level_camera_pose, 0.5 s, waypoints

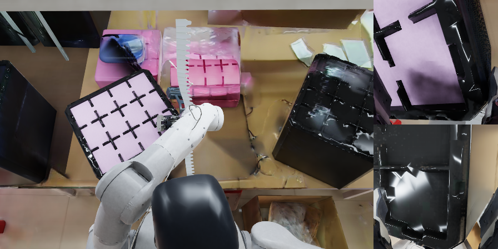R 657 874 327, -3 74 67, 80 42 -43, 108. L -68 926 431, -45 83 33, 89 39 22, 109. Camera 1216, -1 91 42, 100 1 0
R664718332497574567580542457108 L483731358455583533589539522109

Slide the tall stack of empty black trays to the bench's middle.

R661721332497575566580542457107 L480731355455583533589540521107
